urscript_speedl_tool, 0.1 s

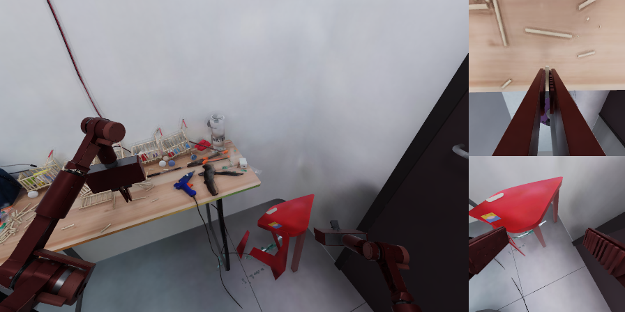R 402 811 503, 1 73 68, 100 0 -2, 92. L -391 571 492, 1 100 0, 93 -1 37, 3. Base. Camera 647, 0 61 79, 100 1 0

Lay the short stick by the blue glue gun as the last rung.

speedl(in_tool([0.000, 0.000, 0.000, 0.00, 0.00, 0.00]), a=5) # right
rq_move(0) # right
speedl(in_tool([-0.011, -0.043, 0.037, 0.00, 0.00, 0.00]), a=5) # left
rq_move(255) # left
set_base([0.000, 0.000, 0.00])
